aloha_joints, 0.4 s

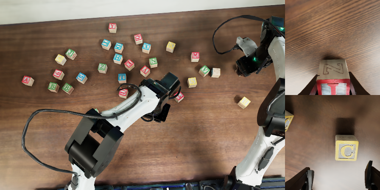R joints -18 125 104 -65 -4 -40, 428 -372 68, 8 4 -100, 40 -91 -1, 62. L joints -43 118 82 -55 0 -20, 276 -9 26, -1 1 -100, -37 -93 0, 30. Camera 47 15 902, 34 2 -94, -5 -100 -4
[-0.759, 2.058, 1.436, -0.952, -0.009, -0.347, 0.30, -0.308, 2.185, 1.807, -1.134, -0.065, -0.706, 0.61]

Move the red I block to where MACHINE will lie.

[-0.759, 1.968, 1.466, -1.037, -0.007, -0.364, 0.00, -0.308, 2.185, 1.807, -1.134, -0.065, -0.706, 0.61]
